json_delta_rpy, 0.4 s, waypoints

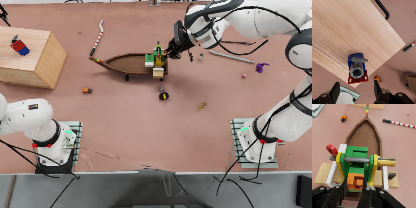R 412 -58 170, 1 71 -71, 100 -1 -1, 29. L 428 698 358, -19 -20 -96, 61 -79 5, 64. Camera -225 8 1027, 37 -1 -93, -2 -100 0

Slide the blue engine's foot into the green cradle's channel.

{"right": {"rotation": {"roll": 0.0, "pitch": 0.0, "yaw": -0.1}, "grip": 0.00}, "left": {"position": {"x": -5.0, "y": 0.0, "z": -25.3}, "rotation": {"roll": 2.1, "pitch": 0.9, "yaw": 4.6}}}
